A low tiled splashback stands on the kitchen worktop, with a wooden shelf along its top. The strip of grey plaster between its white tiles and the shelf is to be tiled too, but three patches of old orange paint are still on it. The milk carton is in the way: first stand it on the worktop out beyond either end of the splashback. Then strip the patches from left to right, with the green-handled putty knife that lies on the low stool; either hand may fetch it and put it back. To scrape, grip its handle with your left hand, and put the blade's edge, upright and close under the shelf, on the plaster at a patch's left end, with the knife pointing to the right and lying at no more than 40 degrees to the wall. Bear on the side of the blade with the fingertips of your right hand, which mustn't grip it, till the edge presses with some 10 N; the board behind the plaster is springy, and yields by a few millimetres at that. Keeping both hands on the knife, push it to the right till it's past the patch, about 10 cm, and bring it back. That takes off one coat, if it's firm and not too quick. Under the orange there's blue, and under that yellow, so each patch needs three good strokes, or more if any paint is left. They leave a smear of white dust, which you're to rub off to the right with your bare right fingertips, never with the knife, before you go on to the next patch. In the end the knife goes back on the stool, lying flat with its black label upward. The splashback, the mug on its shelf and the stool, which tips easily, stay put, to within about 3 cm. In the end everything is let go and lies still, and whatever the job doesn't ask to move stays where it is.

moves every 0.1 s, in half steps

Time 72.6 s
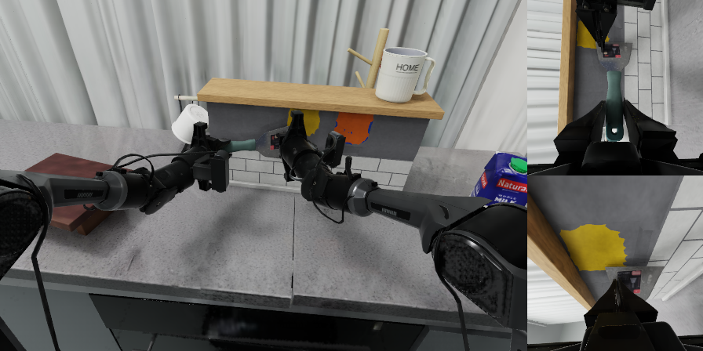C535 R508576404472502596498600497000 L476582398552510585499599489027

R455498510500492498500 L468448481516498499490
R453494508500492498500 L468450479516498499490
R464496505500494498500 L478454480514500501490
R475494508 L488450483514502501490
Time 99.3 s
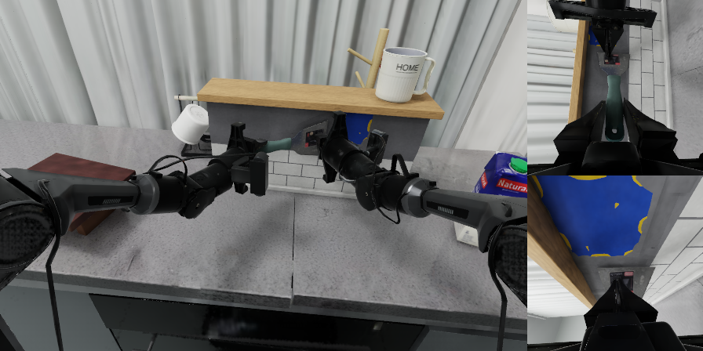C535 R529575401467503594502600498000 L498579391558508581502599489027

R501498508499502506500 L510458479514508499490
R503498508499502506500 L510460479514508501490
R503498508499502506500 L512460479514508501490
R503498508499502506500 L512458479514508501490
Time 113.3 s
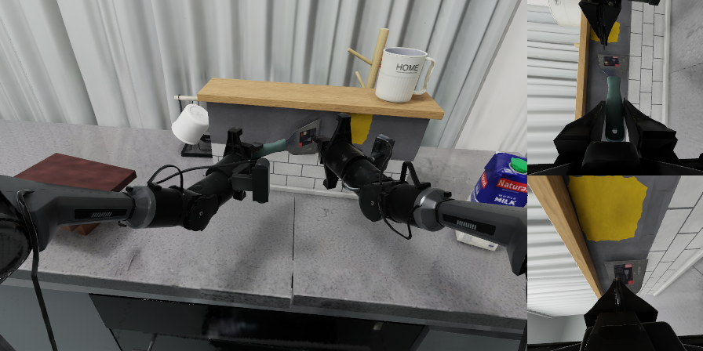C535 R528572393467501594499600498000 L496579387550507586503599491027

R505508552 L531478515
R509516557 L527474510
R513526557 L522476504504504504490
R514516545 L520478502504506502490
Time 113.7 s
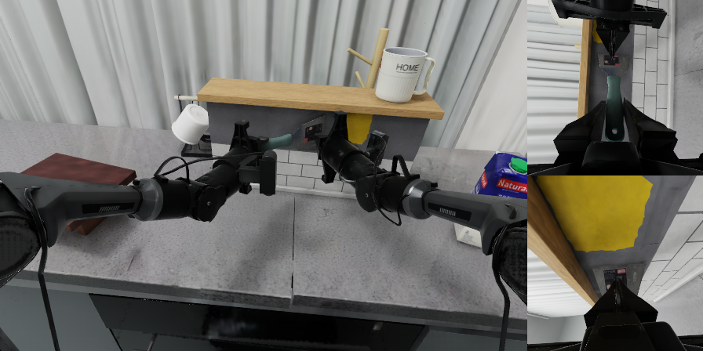C535 R529575401466502594499600497000 L499576388550507586503599490027

R513502535 L516480503504508502490
R514488521 L520478502504510502490
R518490516502504502500 L524476500502514500490
R533490511502508504500 L544476498502518498490
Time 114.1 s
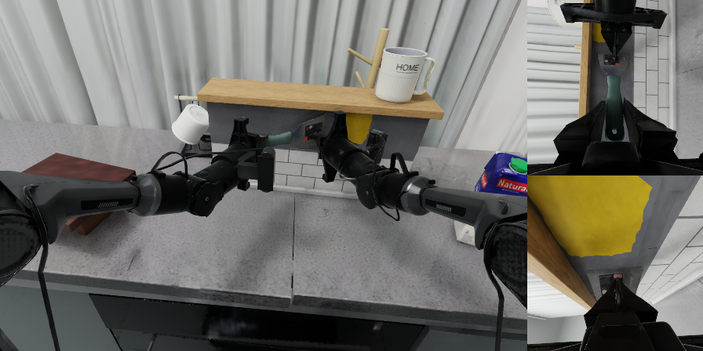C535 R529575403466503594501600497000 L498575390551508585501599490027

R547492508502510504500 L562474496504520498490
R561492507502512502500 L578476493504524498490
R569494504500512502500 L587478488506526497490
R568498502498512502500 L591480482506526497490
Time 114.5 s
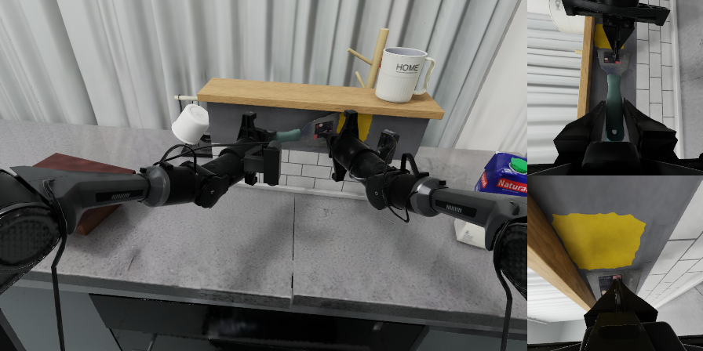C535 R536574403470502595500600497000 L504574393557508582502599489027

R566498502498512502500 L591484480506526499490
R564498502500512502500 L590482478506524499490
R564498502500512504500 L588482476506524501490
R564498502500512504500 L590482476506522501490
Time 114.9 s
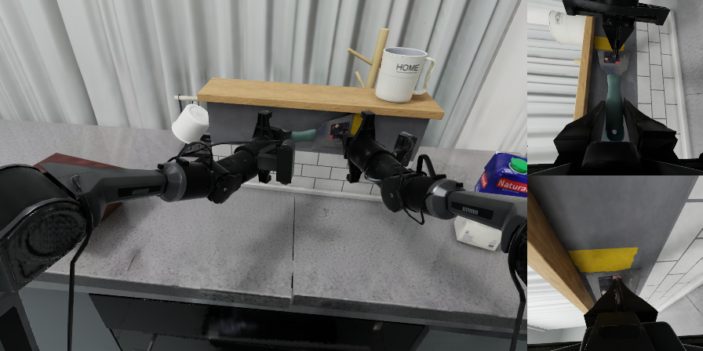C535 R545574402476503597499600497000 L512574394562508578501599489027

R562498500500512504500 L590484474506522501490
R560498501500510502500 L588484474506520501490
R556496501500510502500 L584484472506520499490
R546496500500508502500 L572488471506518501490
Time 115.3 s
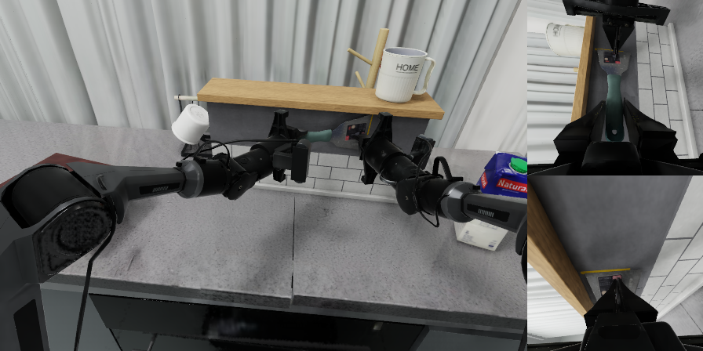C535 R554575401481503598499600497000 L521575395566508575501599489027

R534496501500506502500 L560492471506516501490
R510508477 L529506461506504501490
R492518455502500504500 L504520451506494501490
R488516461 L502516456506494503490
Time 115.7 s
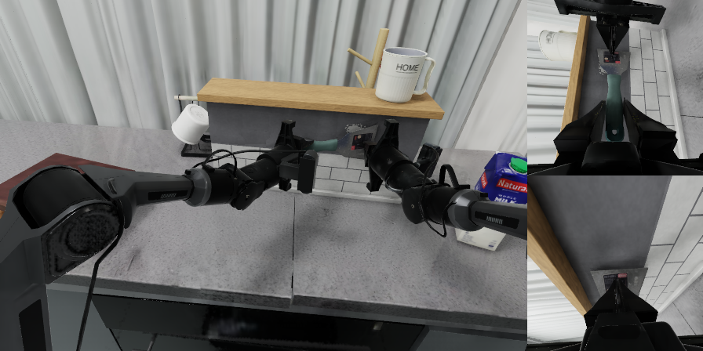C535 R556578397482504598499600496000 L524581391566510574499599488027

R484492461 L472494454506490501490
R482472459502502502500 L449468450510486495490
R484464453 L435458446512484495490
R489476465 L452460456512488495490
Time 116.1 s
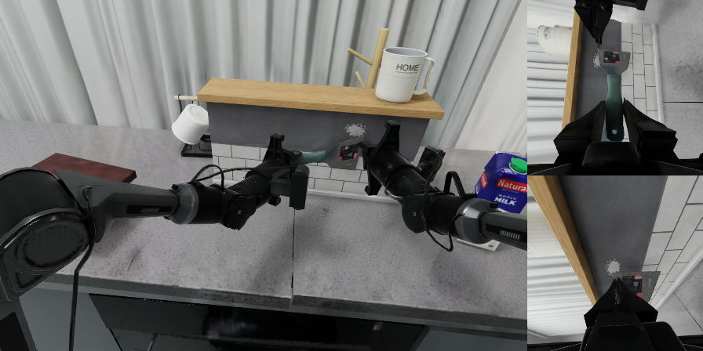C535 R553573390482500598498600499000 L515582385559511580499599487027

R494494480 L461466463510492497490
R497506494 L465470467510496497490
R500512500 L467474469508498499490
R498512502 L473476472508498499490
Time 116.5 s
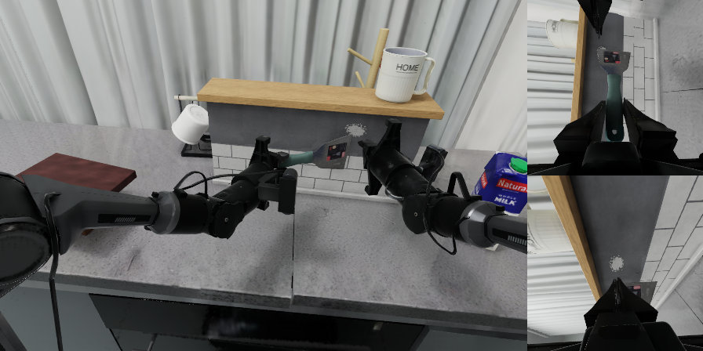C535 R552572388483500598498600499000 L509581381555510583501599488027

R498512500 L480476478508500499490
R498510500 L486478479510500501490
R500510502 L490480481508502501490
R500506502 L492480481508502501490
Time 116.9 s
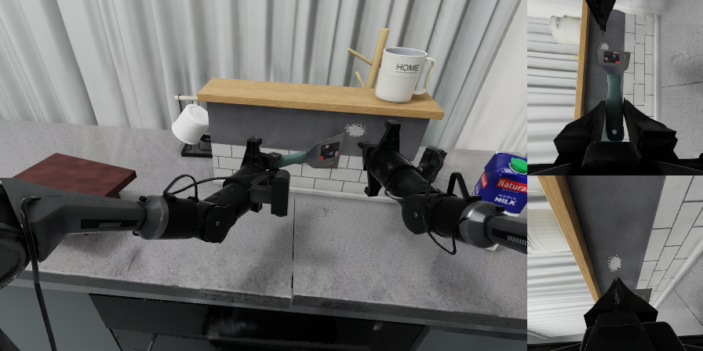C535 R552572388483502598498600498000 L505580379553509584502599488027

L492482483508502501490
L492484483508502501490
L497484486508502501490
L503484488508504501490
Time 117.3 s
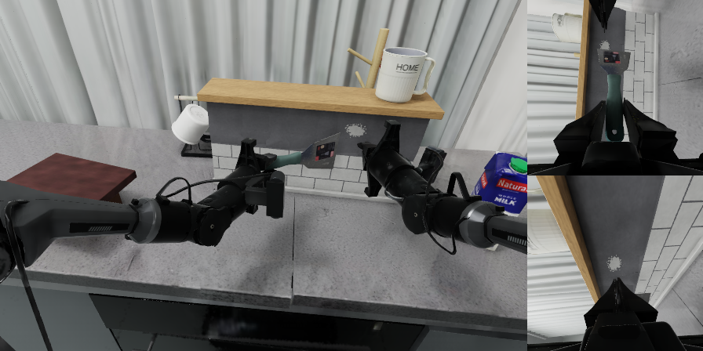C535 R552573388483502598498600498000 L503580377552509585503599488027

L507484489508504501490
L509484489508504503490
L509484491506504503490
L509484491506504503490
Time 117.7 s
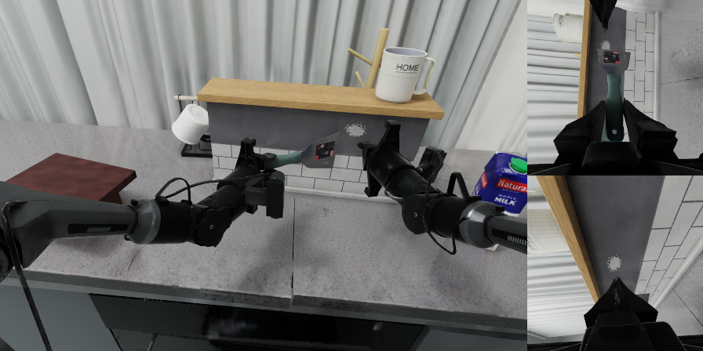C535 R552573388483502598498600498000 L502580377552508585502599489027

L507488493506504501490
L508492495
L506494495
L504496498
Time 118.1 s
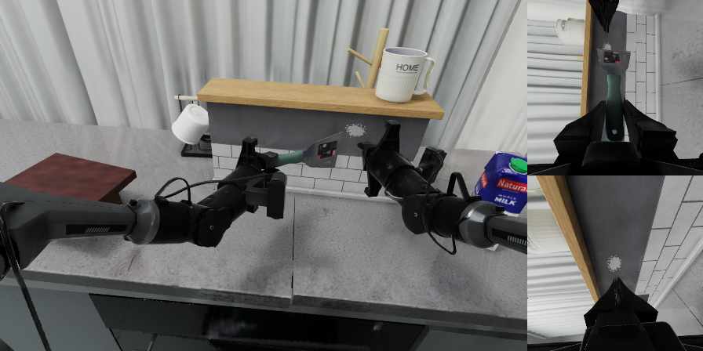C535 R552573388483502598498600498000 L503579376553507584501600491027

hold
hold
hold
hold
L470490499491496491490
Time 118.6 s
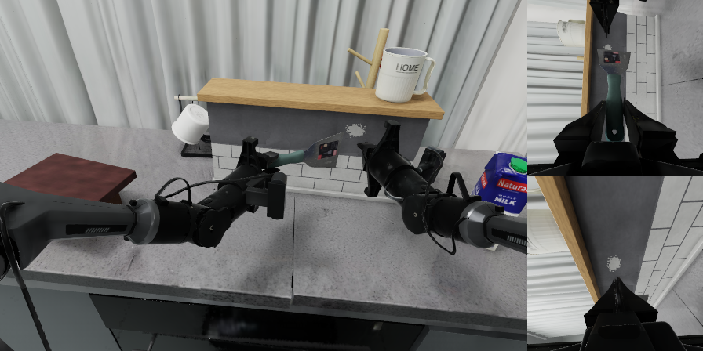C535 R552573388483502598498600497000 L503578376553506584502600492027

L441482495482492484490
L431484494478490482490
R478498520500496498500 L425494495474488482490
R455498540500492498500 L423504495470486483490
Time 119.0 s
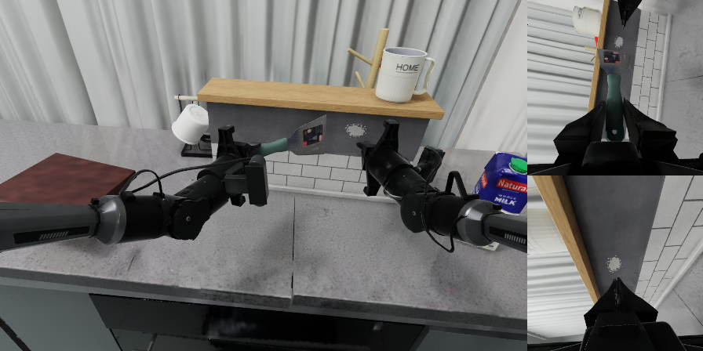C535 R551573390482502598498600497000 L493572374550507586513598485027

R444498547502490498500 L425510497470486483490
R434498550502488496500 L425514497470486481490
R432496552502488496500 L423516497470486481490
R438492548502488496500 L430520498470486483490
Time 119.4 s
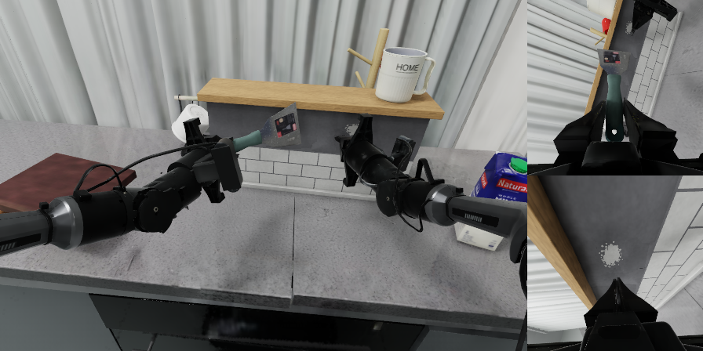C535 R541574399476503597498600496000 L481568373544511589526593476027

R462490544502492498500 L426524499468484481490
R483488540 L421528497468482477490
R493484529 L436530498470484481490
R503482516 L434532498470484479490
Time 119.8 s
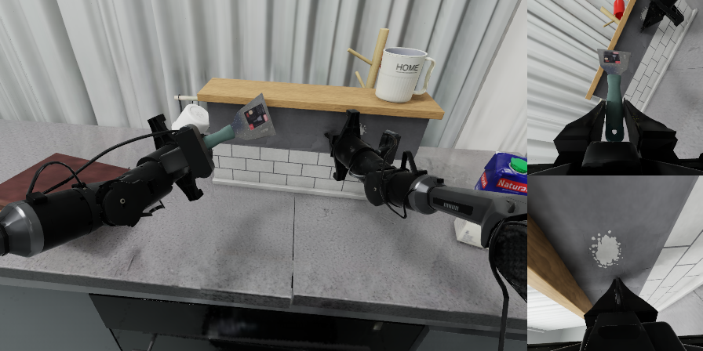C535 R537575405474505596499600495000 L468567372537515592541586469027

R507482515 L428536498468482477490
R507480513506500497500 L442538499472484482490
R519482510506502497500 L440540497470482483490
R531482507508504499500 L432542498470480479490
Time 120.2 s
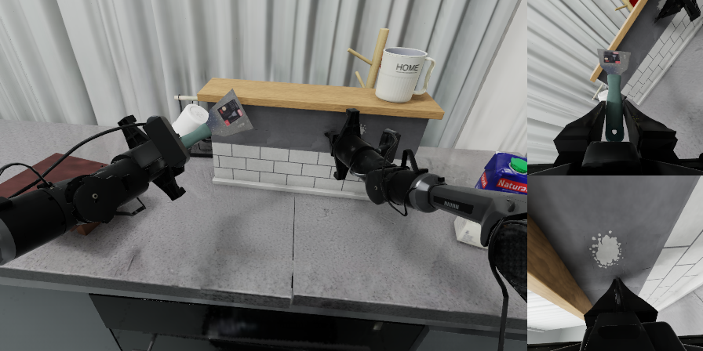C535 R537575405473505596499600494000 L457567371529520594554577467027

R531482507508504499500 L446542501472484482490
R543482506506506499500 L444542499472482478490
R554482503506508501500 L436546498468480475490
R553482505506508501500 L450546500472484478490
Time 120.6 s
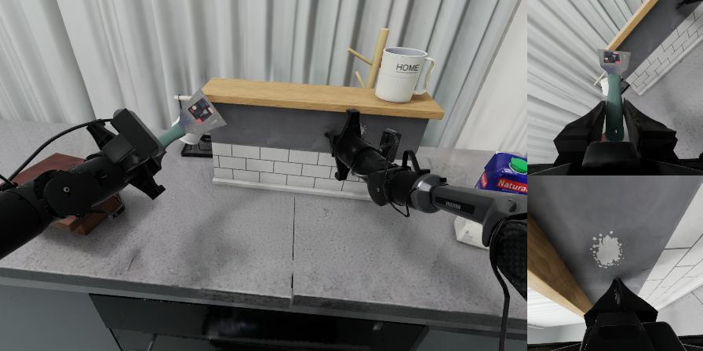C535 R537576405471505596501600495000 L446567369520525595566568468027

R565482504506512501500 L448546501472482476490
R577482505504514504500 L442546499471480472490
R589482502504516504500 L428548498467474467490
R593480502502516504500 L426548499467472463490
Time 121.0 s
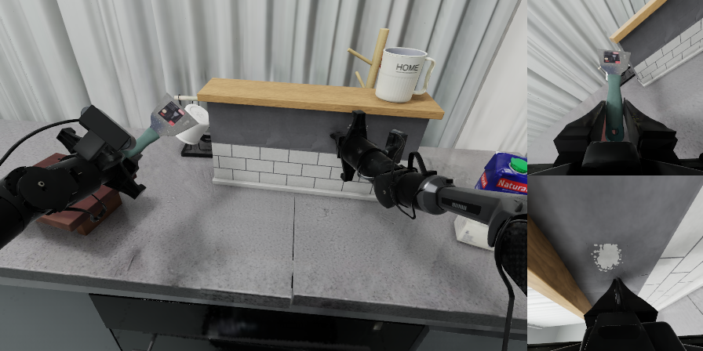C535 R542576404472505596502600496000 L434570368510531594578556473027

R590480500505516506500 L428546498468472461490
R586480500505514506500 L428546498470472460490
R584480500505514506500 L429546496470472460490
R582480501505514506500 L434546498472472456490
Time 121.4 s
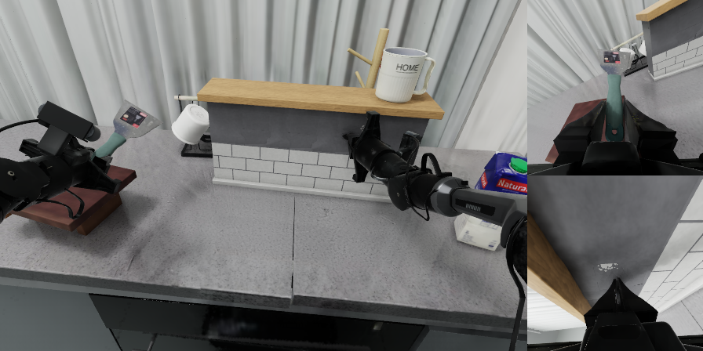C535 R549576404475505597502600496000 L420571366498539592591540485027

R582480501505516506500 L436548500472474454490
R582478499505516506500 L436554502472474454490
R582478499505514506500 L436558504473474450490
R582478499505514506500 L436558504473474448490
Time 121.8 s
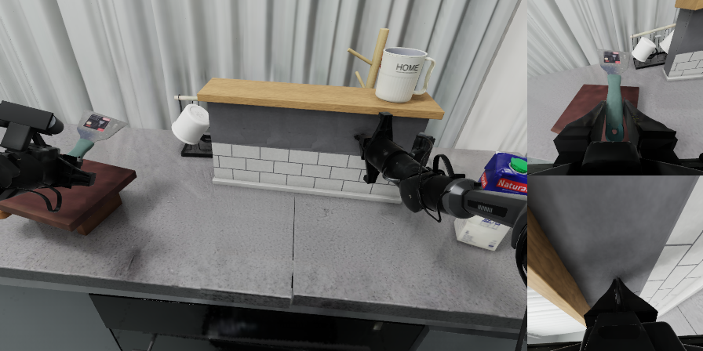C535 R555576403478505597502600495000 L406573364489547588597523500027

R562478470504512504500 L444554505477478448490
R544478448504512504500 L454550506480482452490
R538480436505512506500 L466548507484488455490
R518478450506508503500 L487542509487494463490
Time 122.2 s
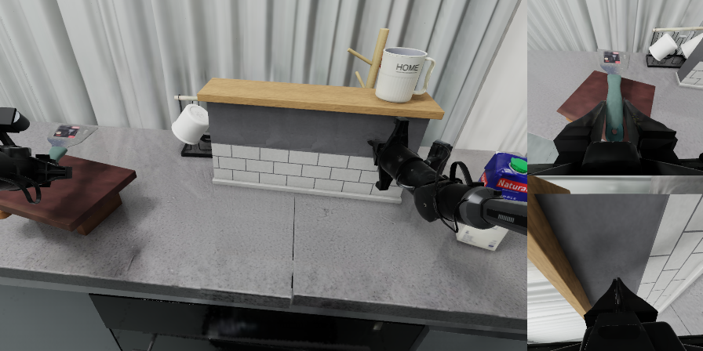C535 R561576397483506598499600494000 L396576363484553583599508513027

R494474456508502501500 L495540510489498465490
R484476461506500499500 L497538510489498467490
R478478462 L497540510489498467490
R479480466 L499538510489498467490
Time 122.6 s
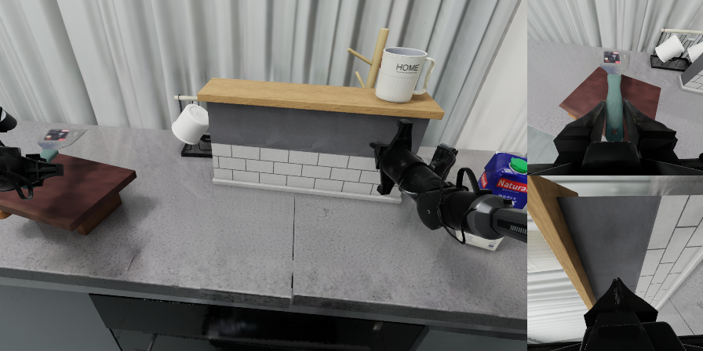C535 R560575392483504598499600495000 L392577363484556581598502518027

R483484469 L503538510491500469490
R488488473 L505536510491502471490
R488490475 L507536509492504473490
R488490477 L509534511491504471490
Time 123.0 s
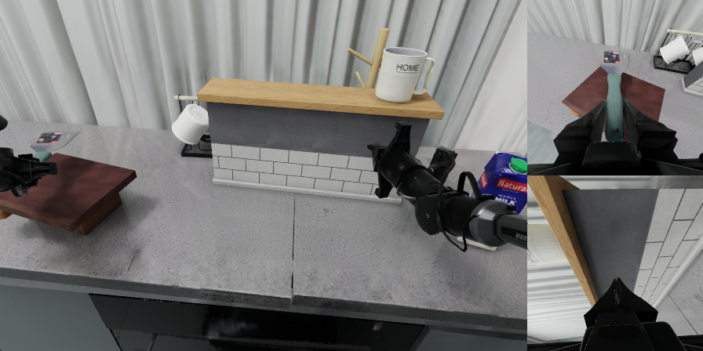C535 R558574388483504598499600495000 L389577362483557580598499521027

R488488477 L511534511493502470490
R490488481 L513534513494504472490
R493488485 L517534513494506474490
R495490490 L519532512494506474490
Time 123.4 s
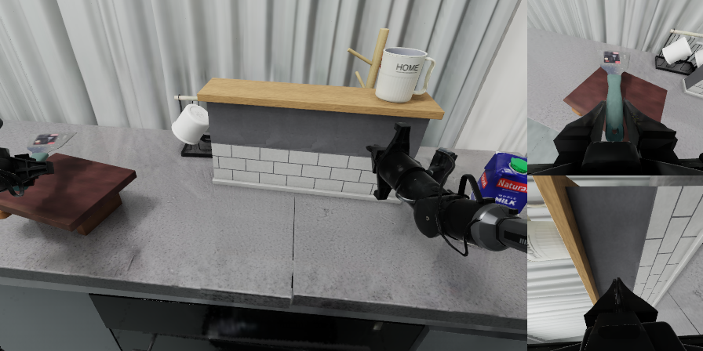C535 R557574387483504599498600496000 L388578362483558580597497523027

R497492492 L521532512494506474490
R497492492 L521532512494506476490
R497492492 L521532512494508476490
R497492492 L519526510496506480490
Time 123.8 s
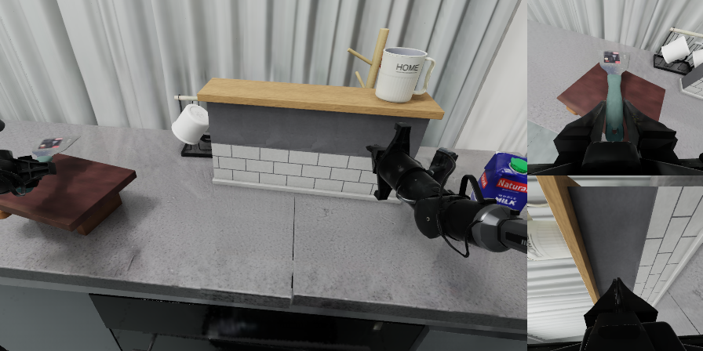C535 R557573386483504599499600496000 L389580363488561579597491522027

R498494496 L517514507499504486490
R498496498 L510506503499504494490
L506504499
L504504500
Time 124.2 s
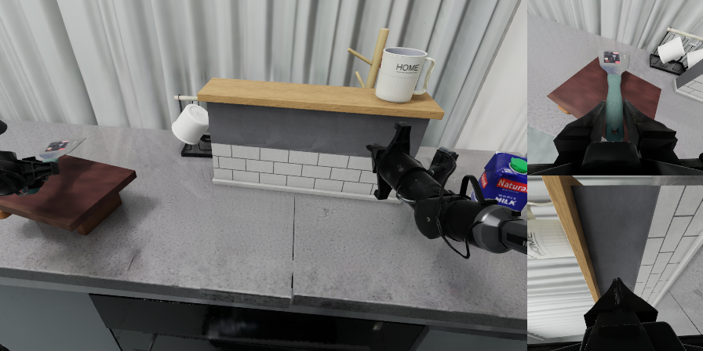C535 R556573386483503599499600497000 L391581364492561579597487521027

hold
hold
hold
R505500469500500500540 L500516502
R509502441500500500540 L500530504500498502490
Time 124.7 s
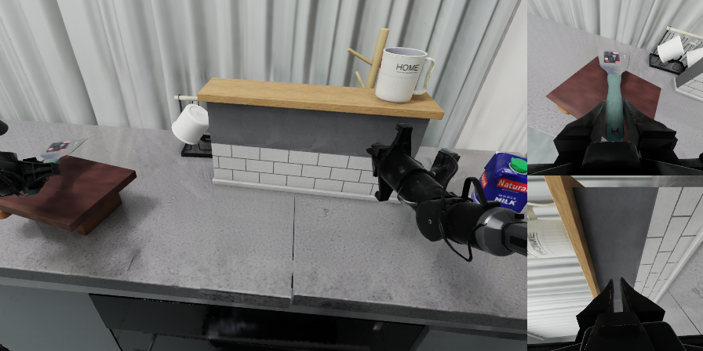C535 R556573383483503599499600497020 L391582364492561579597487520027

R512502431502500500540 L498536504
R513502426502502500530 L497538506
R517504422500502500516 L499538508502498504490
R518506428498502500506 L501536508
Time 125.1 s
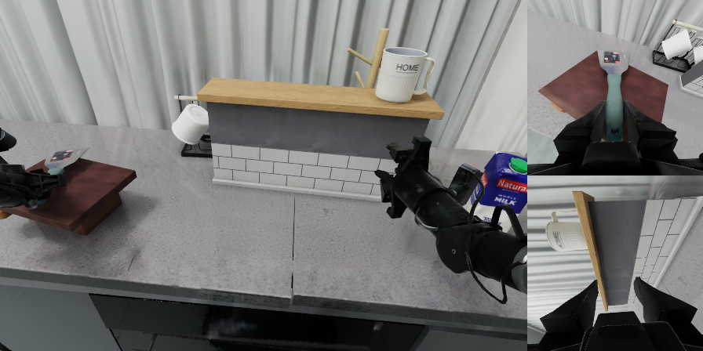C535 R558571369483500599499600500060 L391589364490561579597487522027

R514508459 L501534506
R509514487 L500532502
R506520503494500501500 L502520502
R505522506492500501500 L502512502
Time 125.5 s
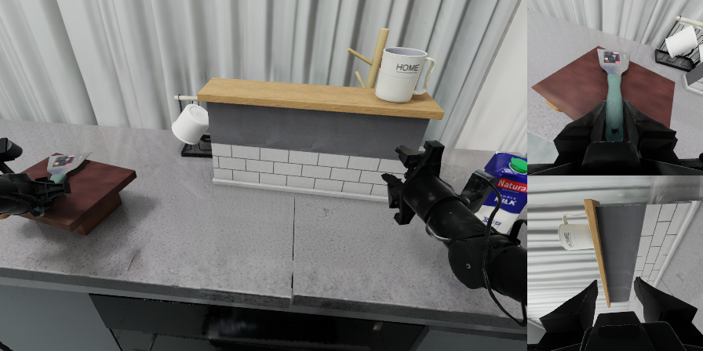C535 R559570365483499599498600501060 L390592365489560579597488522027

R505522508492500499500 L504508500498502502530
R505520508494502499500 L506508499498502500530
R505518508494502499500 L506508499498502500520
R505516506 L508508497
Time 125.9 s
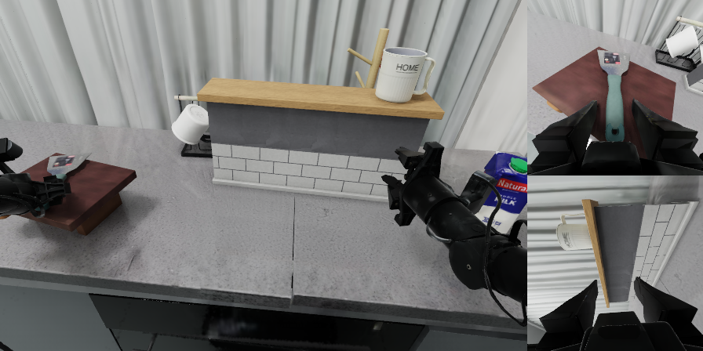C535 R559571365483500599499600500060 L390592365489560580597489522055

R503514506 L506508497
R502510504 L504504498
R500506502
L503474492
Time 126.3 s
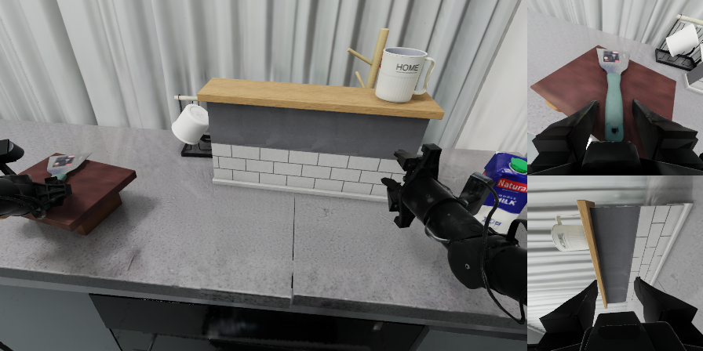C535 R559572366484502599499600498060 L390593365489560579597489522055

L505452486
L504436482
L503446486
L500456482
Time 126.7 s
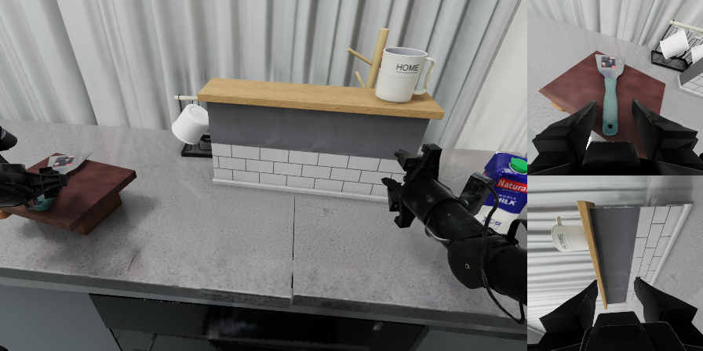C535 R560572366484502599499600498060 L392586363491561579597488521055

L498462480
L496460480
L496462482
L497466484
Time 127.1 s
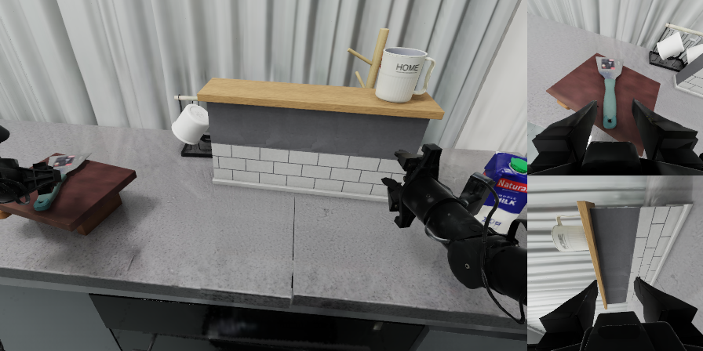C535 R560572366484502599499600498060 L392582361491561579597488520055

L497468486
L495470486
L495470488
L493472489
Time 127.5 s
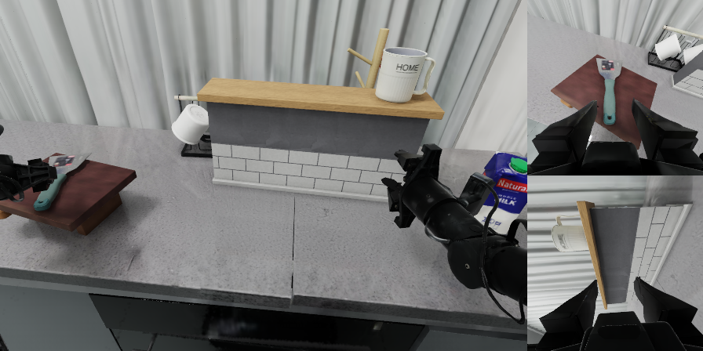C535 R560572366484502599499600498060 L393580359492561578597488520055

L493478493
L493482495
L494484497
L492486497
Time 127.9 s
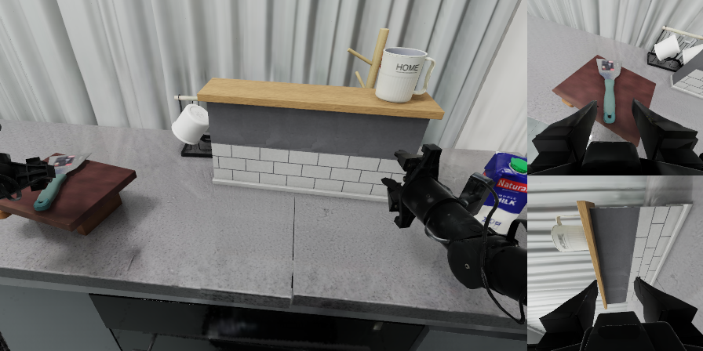C535 R560572366484502599499600498060 L393579358492562578597488520055

L492486497
L492486499
L494488499
L496492498
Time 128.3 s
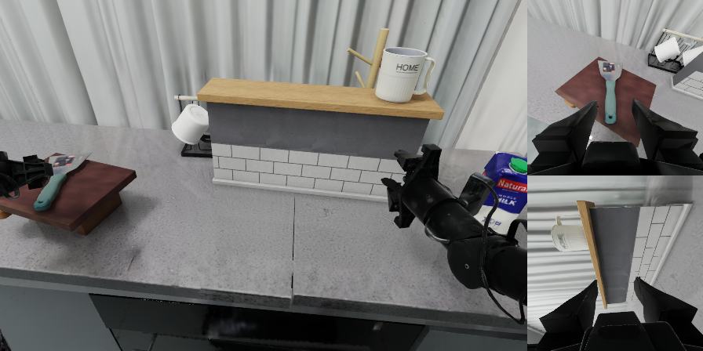C535 R559572366484502599499600498060 L392577358490561579597488521055

L498496500
hold
hold
hold
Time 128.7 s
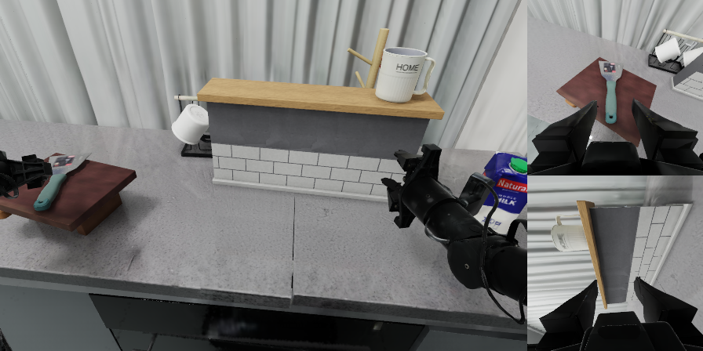C535 R559572366484502599499600498060 L392577358490561579597488521055

hold
hold
hold
hold
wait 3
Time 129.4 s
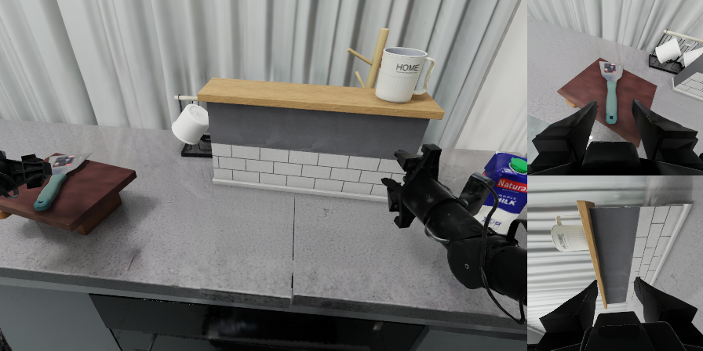C535 R559572366484502599499600498060 L392577358489560579597489522055

hold
hold
hold
